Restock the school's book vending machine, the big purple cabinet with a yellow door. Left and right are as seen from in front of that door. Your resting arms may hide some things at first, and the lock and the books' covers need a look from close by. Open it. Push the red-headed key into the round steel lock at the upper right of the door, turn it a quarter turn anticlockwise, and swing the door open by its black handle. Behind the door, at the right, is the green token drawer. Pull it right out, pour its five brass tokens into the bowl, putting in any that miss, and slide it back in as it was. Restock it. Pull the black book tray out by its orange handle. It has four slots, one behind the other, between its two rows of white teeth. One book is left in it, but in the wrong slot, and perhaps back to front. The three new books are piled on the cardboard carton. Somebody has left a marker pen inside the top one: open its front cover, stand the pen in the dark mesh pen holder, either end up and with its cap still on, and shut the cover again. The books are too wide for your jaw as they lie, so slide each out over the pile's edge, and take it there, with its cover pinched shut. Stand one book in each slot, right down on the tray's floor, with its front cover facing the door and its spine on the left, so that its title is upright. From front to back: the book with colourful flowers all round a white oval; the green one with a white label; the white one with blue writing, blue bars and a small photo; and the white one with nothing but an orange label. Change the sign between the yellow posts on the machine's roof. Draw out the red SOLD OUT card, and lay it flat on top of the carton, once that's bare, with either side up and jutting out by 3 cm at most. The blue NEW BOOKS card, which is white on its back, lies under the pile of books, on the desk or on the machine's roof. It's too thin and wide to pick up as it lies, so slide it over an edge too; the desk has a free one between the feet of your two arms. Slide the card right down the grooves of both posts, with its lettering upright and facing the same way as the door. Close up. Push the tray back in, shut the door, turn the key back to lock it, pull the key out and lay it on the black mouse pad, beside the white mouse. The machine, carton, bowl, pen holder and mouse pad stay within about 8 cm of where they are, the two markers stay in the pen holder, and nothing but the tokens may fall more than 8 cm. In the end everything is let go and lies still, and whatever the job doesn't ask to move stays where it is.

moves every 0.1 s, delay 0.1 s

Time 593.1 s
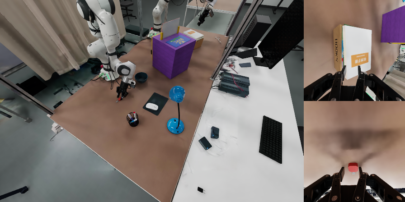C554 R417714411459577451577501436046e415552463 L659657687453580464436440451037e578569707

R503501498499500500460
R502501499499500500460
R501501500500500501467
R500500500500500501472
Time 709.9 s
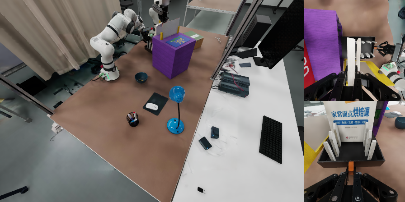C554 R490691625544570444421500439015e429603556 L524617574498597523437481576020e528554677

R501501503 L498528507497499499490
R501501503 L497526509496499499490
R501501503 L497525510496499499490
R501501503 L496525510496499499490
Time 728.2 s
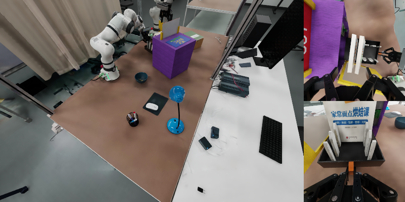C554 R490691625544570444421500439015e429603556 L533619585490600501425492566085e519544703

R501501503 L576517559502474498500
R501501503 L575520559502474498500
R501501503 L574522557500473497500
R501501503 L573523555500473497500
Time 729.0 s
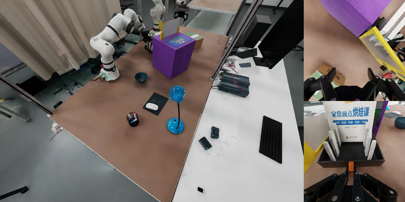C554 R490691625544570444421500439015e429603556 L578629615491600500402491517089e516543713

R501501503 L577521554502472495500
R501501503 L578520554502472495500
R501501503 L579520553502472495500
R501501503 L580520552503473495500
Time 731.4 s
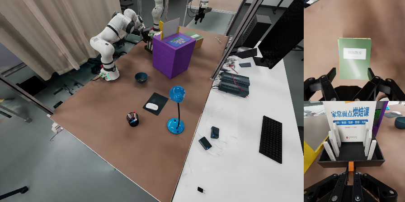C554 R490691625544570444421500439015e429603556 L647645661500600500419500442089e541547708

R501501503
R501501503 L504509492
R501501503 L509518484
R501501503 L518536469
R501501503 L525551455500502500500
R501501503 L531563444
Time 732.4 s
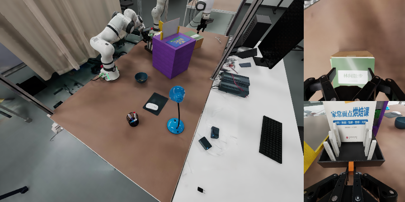C554 R490691625544570444421500439015e429603556 L657669642501600500417500445089e559557697

R501501503 L516539479
R501501503 L510527488
R501501503 L505519493
R501501503 L502510495
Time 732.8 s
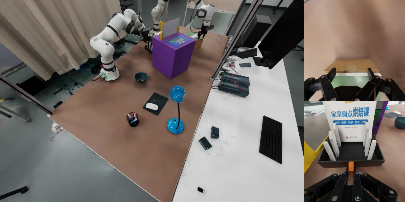C554 R490691625544570444421500439015e429603556 L662683637500600500416500445089e568565692

R501501503 L501504495
R501501503 L500500496
R501501503 L500498496
R501501503 L496499500
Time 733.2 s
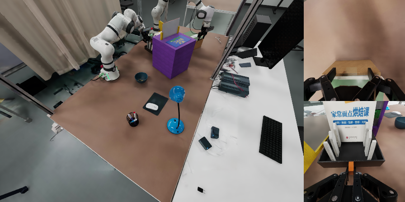C554 R490691625544570444421500439015e429603556 L662684636500600500416500445089e569566691

R501501503 L493499505
R501501503 L490499509
R501501503 L487499513
R501501503 L485498517
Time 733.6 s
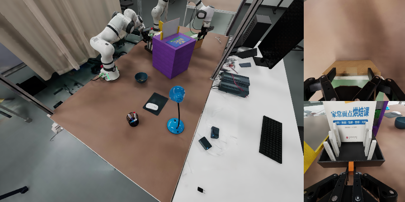C554 R490691625544570444421500439015e429603556 L662685637500600500416500445089e569566691

R501501503 L483496520
R501501503 L482495521
R501501503 L481494522
R501501503 L479494523
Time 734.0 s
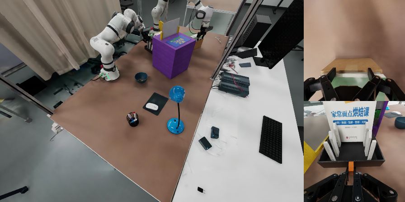C554 R490691625544570444421500439015e429603556 L661685640501600499417500444089e568564692

R501501503 L478495524
R501501503 L478496525
R501501503 L478497524
R501501503 L481498520
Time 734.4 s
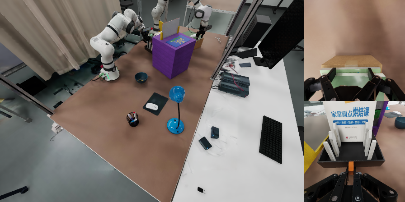C554 R490691625544570444421500439015e429603556 L659685643501600499418501443089e565562694

R501501503 L483498516
R501501503 L485499513
R501501503 L487499512
R501501503 L488499511
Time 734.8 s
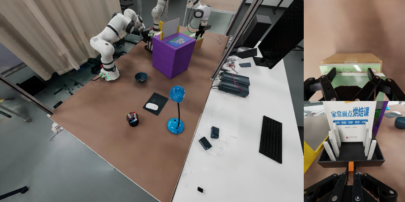C554 R490691625544570444421500439015e429603556 L657684645501600499418501443089e564560695

R501501503 L488499511
R501501503 L489499510
R501501503 L492499507
R501501503 L495499504
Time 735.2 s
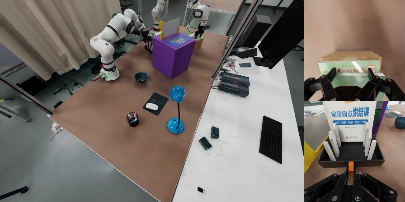C554 R490691625544570444421500439015e429603556 L655684647501600500417500444089e563559696

R501501503 L498500501
R501501503
R501501503 L502501497
R501501503 L502501497
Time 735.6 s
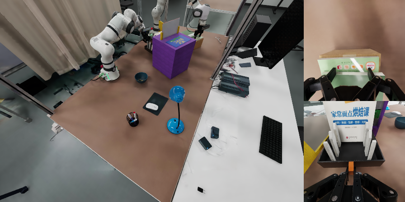C554 R490691625544570444421500439015e429603556 L654684648500600500417500445089e561558697

R501501503 L502501497
R501501503 L502501497
R501501503 L502501497
R501501503 L502501497
R501501503 L502501497
R501501503 L502501497
R501501503 L503489495
R501501503 L505478493
R501501503 L505470493498498501463
R501501503 L502464494497496502463
R501501503 L494463504491491504466
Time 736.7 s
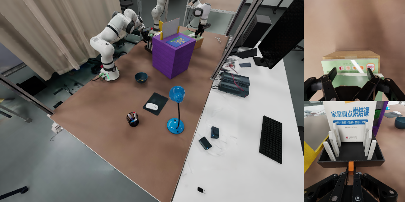C554 R490691625544570444421500439015e429603556 L656681647501600498418500443081e561558697

R501501503 L487465514486486506477
R501501503 L477470534479480507487
R501501503 L466473549475477508500
R501501503 L457476561473474508500
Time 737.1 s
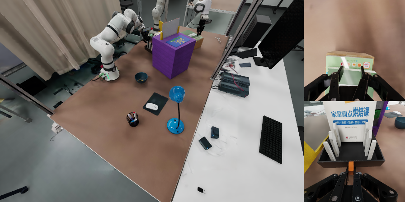C554 R490691625544570444421500439015e429603556 L655673649497598481428485433053e557554702

R501501503 L452478567472473507500
R501501503 L450480568473472506500
R501501503 L448481568473472506500
R501501503 L447482564472472506500
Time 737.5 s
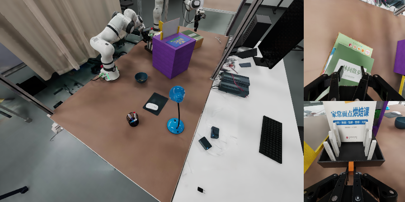C554 R490691625544570444421500439015e429603556 L647669666498590455448461424053e547548712

R501501503 L447481559471472506500
R501501503 L450482553471472506500
R501501503 L453484548471472506500
R501501503 L456488541471471506500
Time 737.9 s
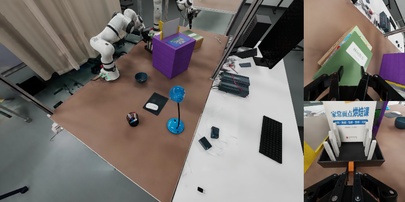C554 R490691625544570444421500439015e429603556 L634666690512571431479434428053e534544720

R501501503 L459492536471471506500
R501501503 L460499530471471505500
R501501503 L461504525472471505500
R501501503 L464509519475474504500
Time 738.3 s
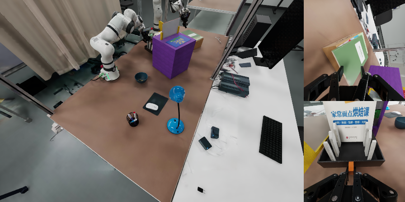C554 R490691625544570444421500439015e429603556 L623668704533552421504416446053e528544725

R501501503 L467511514478478503500
R501501503 L475509509484484502500
R501501503 L483508505488489502500
R501501503 L491503501492495501500
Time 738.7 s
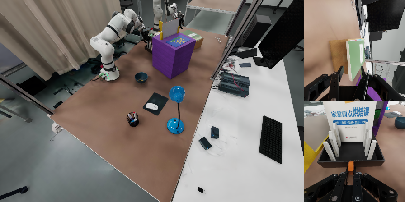C554 R490691625544570444421500439015e429603556 L613672710550539422518408466053e527544728

R501501503 L497498498494498500500
R501501503 L500496497496500499500
R501501503 L500495497497501499500
R501501503 L500495497497501499500
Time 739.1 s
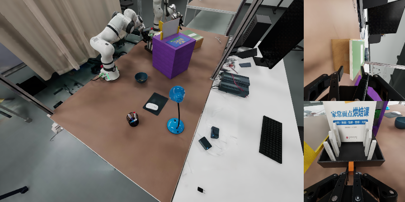C554 R490691625544570444421500439015e429603556 L612674711552537423520407469053e529544729

R501501503 L500495497497501499500
R501501503 L500497497
R501501503 L500498499
R501501503
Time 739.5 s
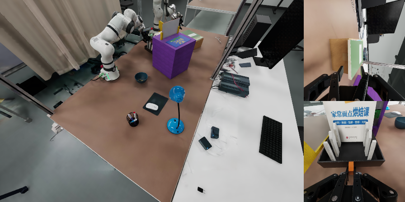C554 R490691625544570444421500439015e429603556 L612672710553534422519406472053e529544729

R501501503
R501501503
R501501503
R501501503
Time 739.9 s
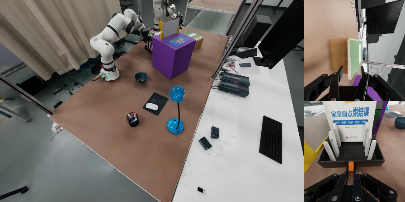C554 R490691625544570444421500439015e429603556 L612672710553534422519406472053e530544729

R501501503
R501501503
R501501503
R501501503 L501507495494501496500
R501501503 L503513492488501492500
R501501503 L506523491482500488500
R501501503 L510534494479499487500
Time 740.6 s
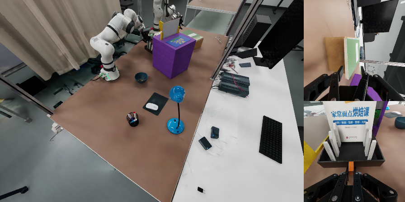C554 R490691625544570444421500439015e429603556 L612671707553525419513403479053e536547731

R501501503 L511538497482498489500
R501501503 L510538499485499492500
R501501503 L509529499491499495500
R501501503 L508518500495499497500
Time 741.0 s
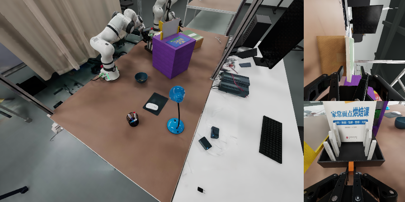C554 R490691625544570444421500439015e429603556 L613678705555503416502400498053e563559737

R501501503 L513508494
R501501503 L518500487
R501501503 L521497479
R501501503 L521497474
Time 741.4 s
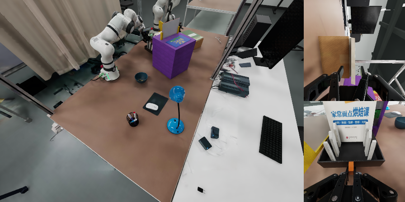C554 R490691625544570444421500439015e429603556 L615681704555499416500400501053e571566739

R501501503 L520499472
R501501503 L519500472
R501501503 L516501477503500502500
R501501503 L514502481504500502500
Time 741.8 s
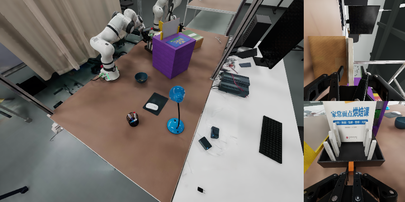C554 R490691625544570444421500439015e429603556 L620680697555496417498400503053e572566736

R501501503 L510502488504500503500
R501501503 L508502493504499503500
R501501503 L506501496503499503460
R501501503 L505501497503499503460
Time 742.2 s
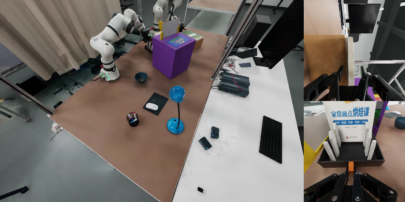C554 R490691625544570444421500439015e429603556 L622681694555496416498400503051e573566734

R501501503 L504501497503499503460
R501501503 L504501497503499503461
R501501503 L503500496503499503471
R501501503 L502498496502500502481
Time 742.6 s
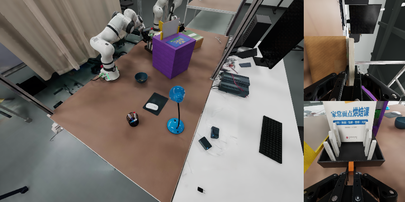C554 R490691625544570444421500439015e429603556 L623681694555498417499400502018e572565734

R501501503 L500500497501500501486
R501501503 L499500498500500501486
R501501503 L499500499500500501486
R501501503
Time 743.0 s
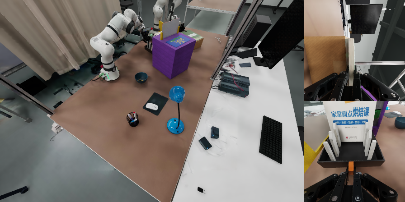C554 R490691625544570444421500439015e429603556 L623681693555500417500400500015e571564733

R501501503
R501501503
R501501503
R501501503
R501501503
R501501503
R501501503
R501501503
R501501503
R501501503501498501520 L498489501
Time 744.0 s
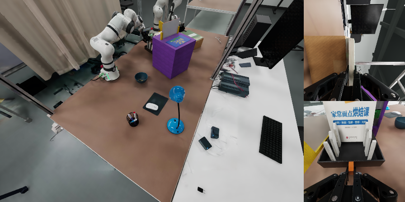C554 R490691625544570444421500439015e429603556 L623681693555501417501400500015e570563733

R501501503501498501520 L498478502
R501501503501498501520 L495466501498503499490
R499499500499499501513 L492455500497506499490
R497497499 L482444491494513498490
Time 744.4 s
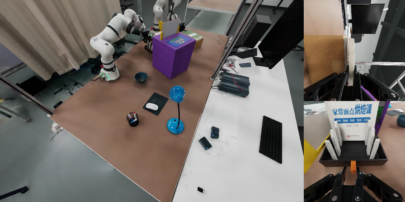C554 R491692626544572446421501438032e430603555 L623679693555502417502400499015e568561732

R495497499 L473436483491519498490
R491491503 L463433472489524498490
R487485506 L457431464486526499490
R485471510 L453432458484528499490
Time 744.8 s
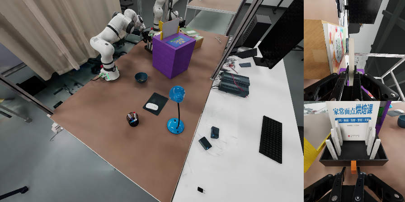C554 R491692626544572446422500437036e429603556 L615665687538498407504400504015e558554730

R483459512 L450433455483530499490
R483448513499501500511 L449435454483531499490
R483442513501501500511 L449436455483532500490
R486437508506500500509 L450437457483533500490
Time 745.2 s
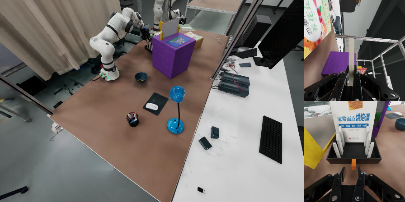C554 R487683631545571446423501436043e426601557 L601650673510486401508401515015e552550727

R490434502510499500500 L451436459482534501490
R495423490515498499500 L453436461482535501490
R500414480519496499500 L454436462482535501490
R504409468522495497500 L454435464482535501490
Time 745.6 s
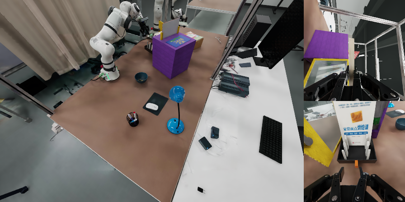C554 R485663636546577456425508435048e424590552 L586636658479473406516404524015e550549722

R505407457523495496500 L455435466482534502490
R506411447523494494500 L456435468484532502490
R506417441523494493500e441409399 L458436470484529502490
R508424437523493492500 L465440475486523502490
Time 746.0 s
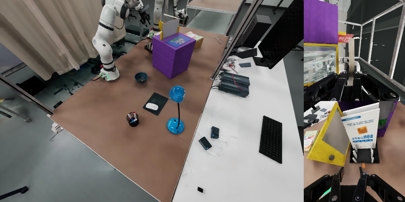C554 R489634633548586482429526435048e423565530 L571621645450462422526408528015e549549716

R511428435523492491500 L472443479488518503490
R517429432524492489500 L482453487490513503490
R522429430526492487500 L490460493491509503490
R529429431528492485500 L499469501492505503490
